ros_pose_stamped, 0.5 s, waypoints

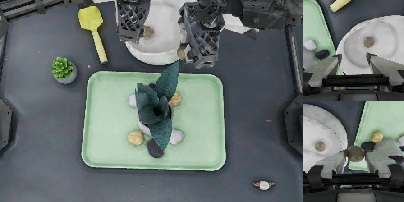R 169 -92 121, -7 23 -97, -98 -19 3, 38. L 234 26 132, 1 0 -100, 98 -18 1, 54. Camera -152 1 791, 28 -1 -96, -1 -100 1
right_pose: {position: {x: 0.1692, y: -0.0923, z: 0.1211}, orientation: {x: -0.766, y: 0.631, z: 0.102, w: 0.067}}
right_gripper: {position: 0.0376}
left_pose: {position: {x: 0.2336, y: 0.0264, z: 0.1321}, orientation: {x: 0.767, y: 0.642, z: 0.003, w: 0.004}}
left_gripper: {position: 0.0540}

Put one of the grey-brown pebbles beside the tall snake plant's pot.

right_pose: {position: {x: 0.0437, y: -0.1133, z: 0.0729}, orientation: {x: -0.763, y: 0.634, z: 0.102, w: 0.079}}
right_gripper: {position: 0.0200}
left_pose: {position: {x: 0.2782, y: -0.0040, z: 0.1149}, orientation: {x: 0.770, y: 0.638, z: 0.004, w: 0.000}}
left_gripper: {position: 0.0544}
